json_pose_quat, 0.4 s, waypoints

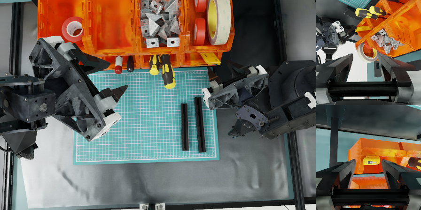R 44 -190 178, 78 29 -55, -35 94 -1, 45. L -37 47 401, 36 -50 -79, 82 58 1, 44. Camera -158 -29 810, 18 0 -98, -4 -100 -1
{"right": {"position": [0.044, -0.190, 0.178], "rotation": [0.467, -0.158, 0.866, 0.080], "gripper": 0.045}, "left": {"position": [-0.037, 0.047, 0.401], "rotation": [0.289, 0.436, 0.840, -0.146], "gripper": 0.044}}

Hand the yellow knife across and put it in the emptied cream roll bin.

{"right": {"position": [0.034, -0.155, 0.178], "rotation": [0.457, -0.129, 0.878, 0.063]}}
